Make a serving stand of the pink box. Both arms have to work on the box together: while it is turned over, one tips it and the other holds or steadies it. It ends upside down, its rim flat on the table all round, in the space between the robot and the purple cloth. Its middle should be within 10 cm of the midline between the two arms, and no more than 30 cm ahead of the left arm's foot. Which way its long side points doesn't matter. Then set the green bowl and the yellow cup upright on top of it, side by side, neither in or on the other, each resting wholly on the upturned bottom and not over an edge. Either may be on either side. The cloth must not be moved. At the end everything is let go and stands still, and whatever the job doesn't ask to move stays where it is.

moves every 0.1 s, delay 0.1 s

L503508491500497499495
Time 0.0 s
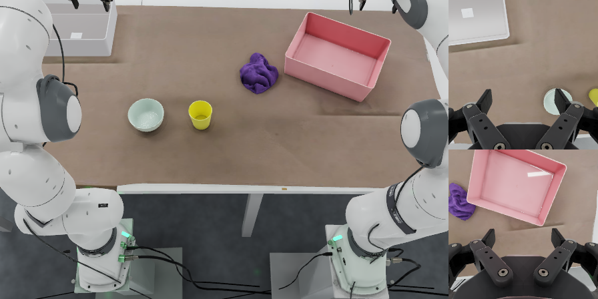C564 R609692452501600507599500486088e609644330 L406701463500600504599501489088e406647341

L506517481500494498495
L509525471500491497487
L513529462501489496491
L514529456502488495492
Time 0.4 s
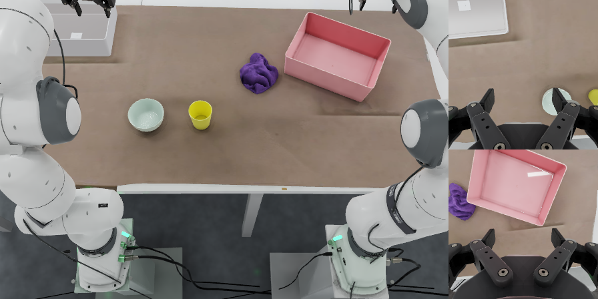C564 R609692452501600507599500486088e609644330 L407708459501600502600499494074e406646337

L512520463502491496500
L512521462502490496491
L513522462502489496491
L514527460502488495492
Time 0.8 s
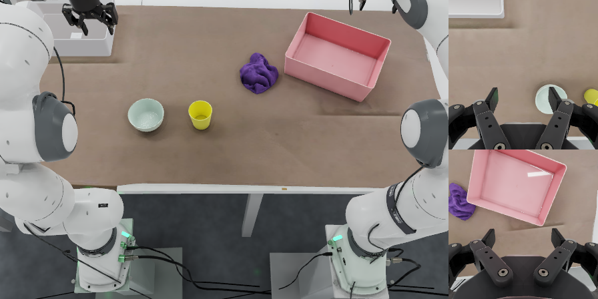C564 R609692452501600507599500486088e609644330 L410715449504600502600496503065e407645328

L512522467502491496500
L512522465503490496491
L514523464503489496491
L515527460503488496492
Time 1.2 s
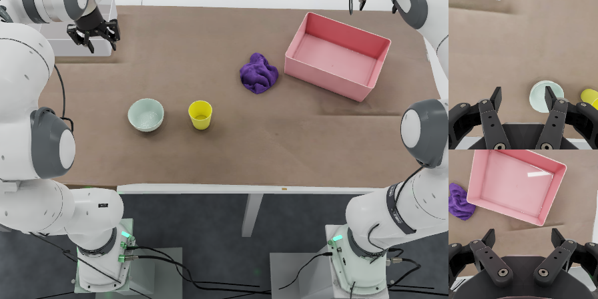C564 R609692452501600507599500486088e609644330 L412723441507600502599493512056e408644320

L513520467502491497500
L513521466502490496494
L513522465502489496494
L514526462503488495494
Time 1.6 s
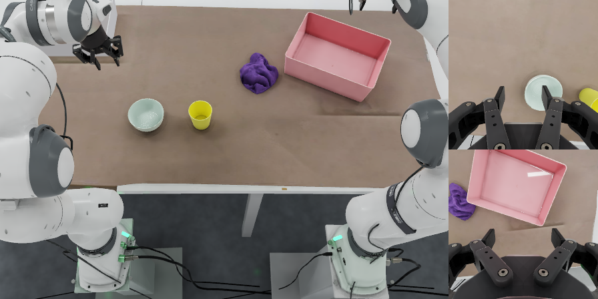C564 R609692452501600507599500486088e609644330 L415731432510599503597490520050e409644312

L512520469503490496500
L512520467503490497500
L513521465503489496500
L515525462503488496500
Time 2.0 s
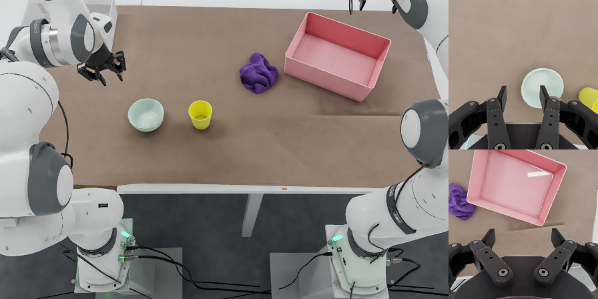C564 R609692452501600507599500486088e609644330 L417738424513599504595487529050e409645304

L513519469503491497500
L513521471503491497500
L513521475503492497500
L513523478503492497500
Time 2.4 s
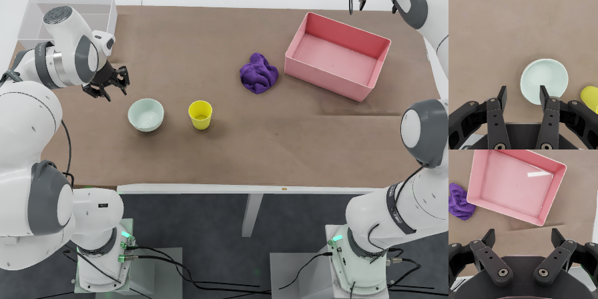C564 R609692452501600507599500486088e609644330 L419746416515599505592484536050e410647298

L512521480502493497500
L511517483502494498500
L510513488503495498500
L509510493503496499500
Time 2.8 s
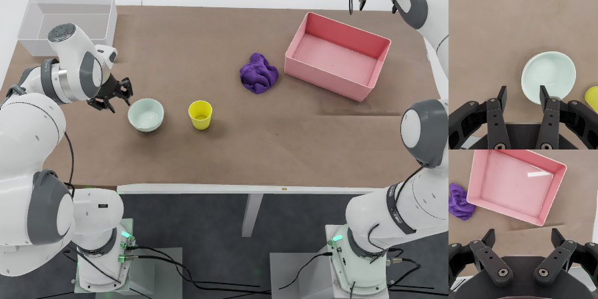C564 R609692452501600507599500486088e609644330 L421753411516599505590483540050e410648295

L509508495503497499500
L508506496502497499500
L509506497502498499500
L508507498502498499500
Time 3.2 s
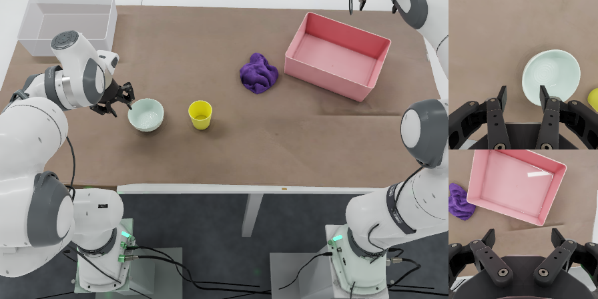C564 R609692452501600507599500486088e609644330 L422756410516599506590483541050e410648295

L509507499502498499500
L508505499502498499500
L508503500502498499500
L507501500502498498500
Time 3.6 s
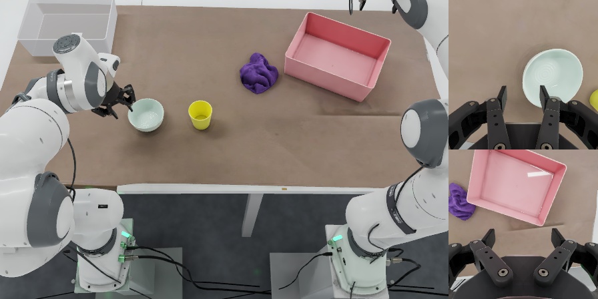C564 R609692452501600507599500486088e609644330 L422758410516599507590483541050e410648295

L507500500501498498500
L507500500
L507499500
L506500500
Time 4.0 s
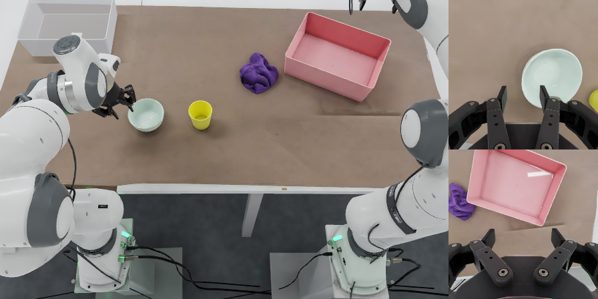C564 R609692452501600507599500486088e609644330 L423758410517598507589482541050e410648295

L504500500
hold
hold
hold
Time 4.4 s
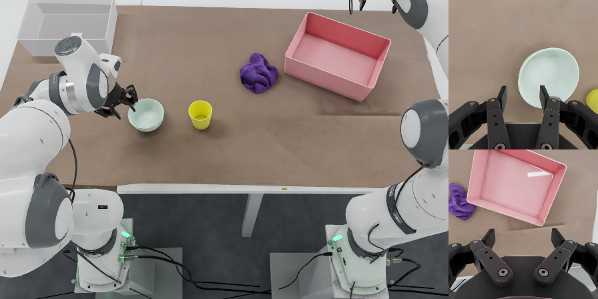C564 R609692452501600507599500486088e609644330 L424758410517598508589481542050e410648295

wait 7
L500508500
L502518500
L504529500
L506537501
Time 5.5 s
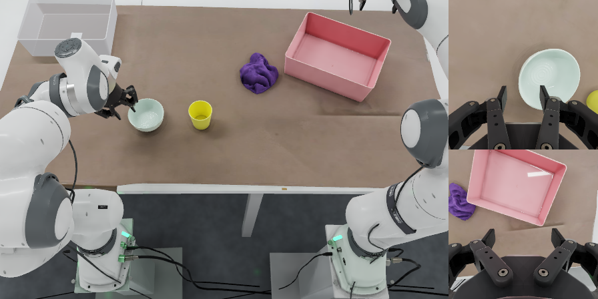C564 R609692452501600507599500486088e609644330 L424760410517598509588480543050e410647296

L506539502
L506539504
L505529504498502500460
L504519505498503500460
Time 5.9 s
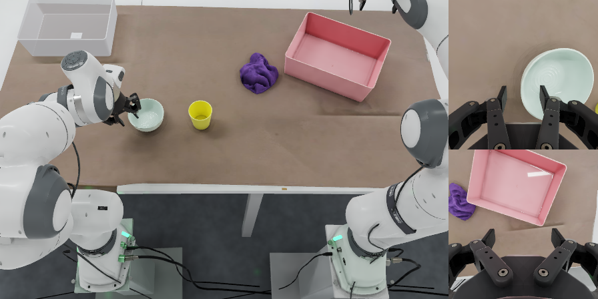C564 R609692452501600507599500486088e609644330 L425769409517598510587480544048e409646300

L503511504498503500460
L503507504499503500468
L503505504499503500483
L503505504499503500493
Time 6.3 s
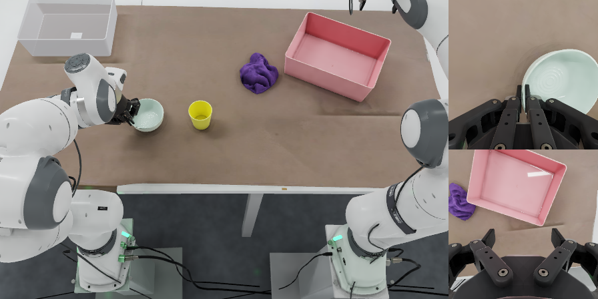C564 R609692452501600507599500486088e609644330 L425771409517598509588481544006e409646302

L503505504499503500494
L502505504499502500494
L502505503
L501505502
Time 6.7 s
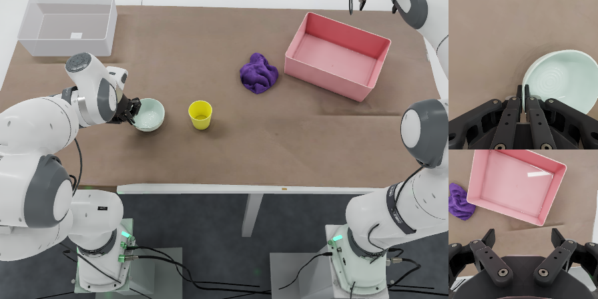C564 R609692452501600507599500486088e609644330 L426771410517598509589481542006e409646303

L500504500
L499504499
L499496499
L499487499
L500472503
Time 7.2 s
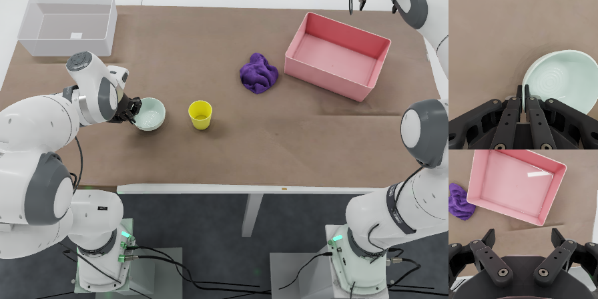C564 R609692452501600507599500486088e609644330 L426771411517598509589481542006e409645304

L501458506
L500455508
L497456507
L493468501500498502494
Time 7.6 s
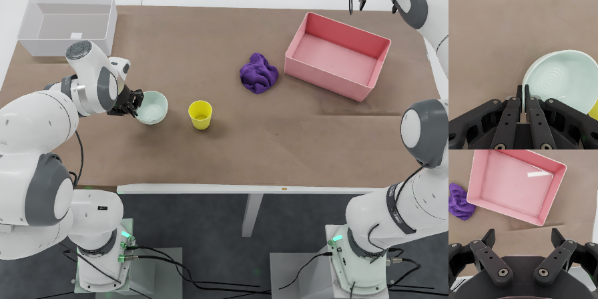C564 R609692452501600507599500486088e609644330 L430762415520598508589479540006e410646304

L490479496500497503494
L489486493500497504494
L488489492499497504494
L488489492499497504494
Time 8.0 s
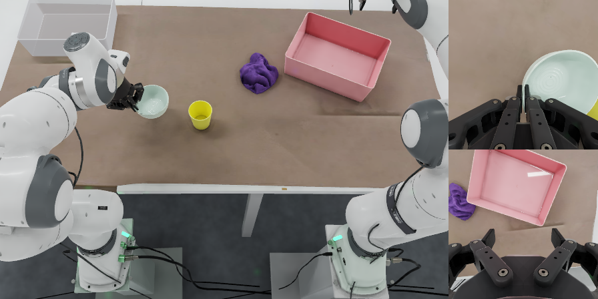C564 R609692452501600507599500486088e609644330 L430760416521598508589478540006e410646302

L488489492499497504494
L489489493500497503494
L493490495501498502494
L496494497
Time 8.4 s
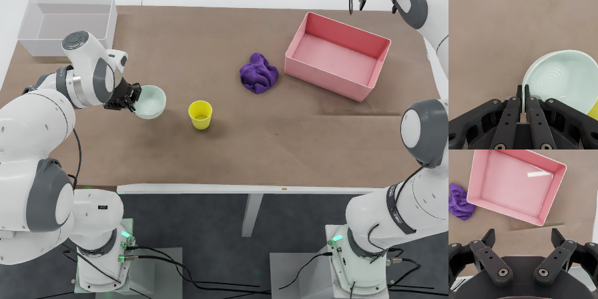C564 R609692452501600507599500486088e609644330 L427757415518598507589481542006e410646300

L498499497
L500503498
L500505498
L500504500
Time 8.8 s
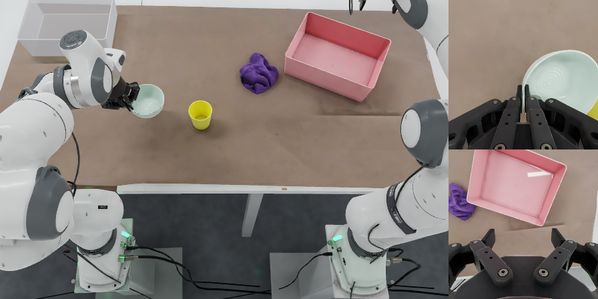C564 R609692452501600507599500486088e609644330 L427757414517598508588481543006e410647298

L501502501
L501501502
L501501503
L501501503
L501501503
L501501502
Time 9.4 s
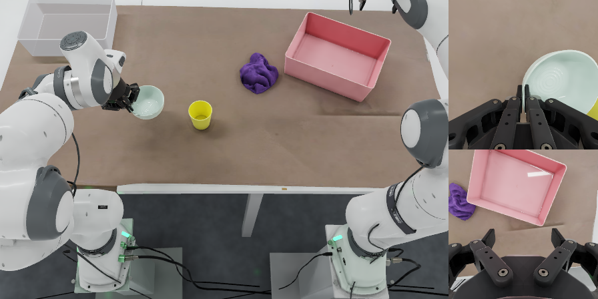C564 R609692452501600507599500486088e609644330 L427757413517598508588481543006e410647298

L501501502
L501501501
hold
L503501505500496500494
L504499510500491500494
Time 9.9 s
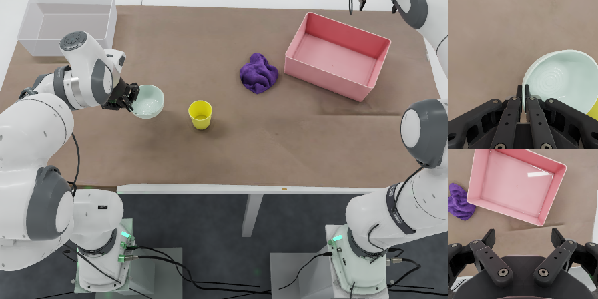C564 R609692452501600507599500486088e609644330 L427757414517598509588481543006e410647298

L507498517499483500494
L508497523499477500494
L508499529499474500494
L508501532499473499494
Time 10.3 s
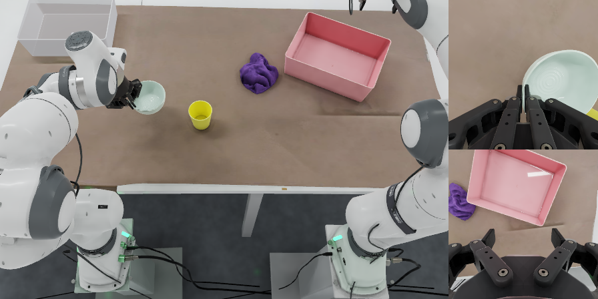C564 R609692452501600507599500486088e609644330 L429756418514598513578481559006e412646300

L506515528498478499494
L504526522498484499494
L502531516498489499494
L501529513498492499494
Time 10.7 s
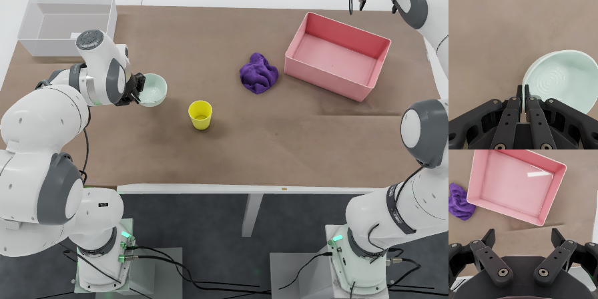C564 R609692452501600507599500486088e609644330 L431761424512598515566481572006e414645307

L499525509498495499494
L498520506499497499494
L498516504
L498513502
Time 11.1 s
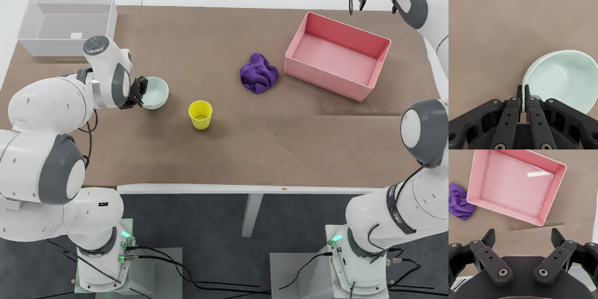C564 R609692452501600507599500486088e609644330 L431768426512598515564481574006e413644315

L498510501
L499509501
L499509501
L499510502
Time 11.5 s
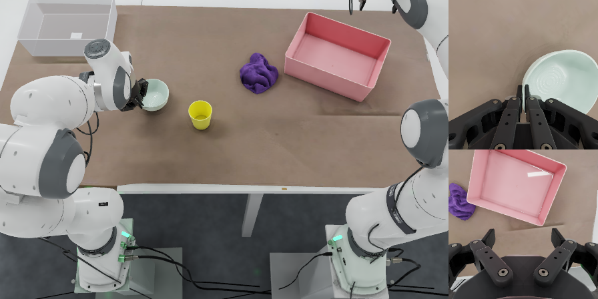C564 R609692452501600507599500486088e609644330 L431771426511598515564481575006e413644317

L499510502
L499509501
L499509501
L499509501498498499530
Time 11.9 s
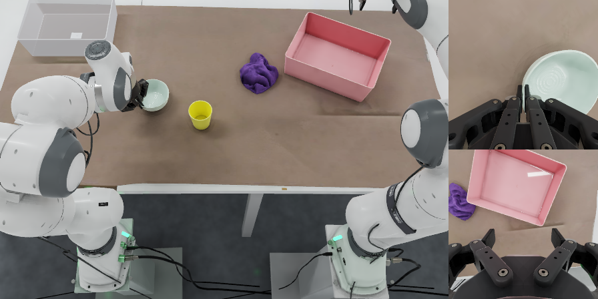C564 R609692452501600507599500486088e609644330 L431771426511598516564481574006e413644317

L499509501498498499530
L499509501498498499530
L499507501499498499518
L499504502499498499506
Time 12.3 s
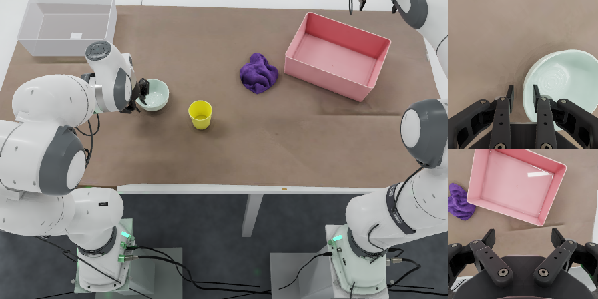C564 R609692452501600507599500486088e609644330 L431773426511598515563481575036e413644319

hold
L501498502
L502496502
L502496502
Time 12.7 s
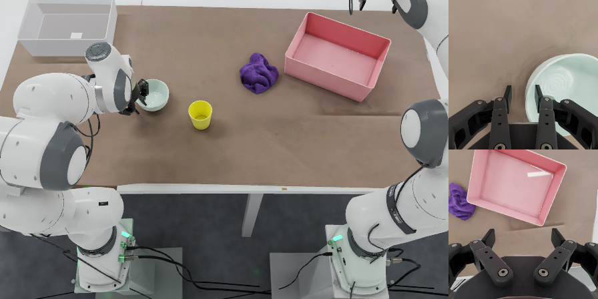C564 R609692452501600507599500486088e609644330 L431774426511598514563482576036e413644320

L502497501
L501498500
L501499498
L500499498
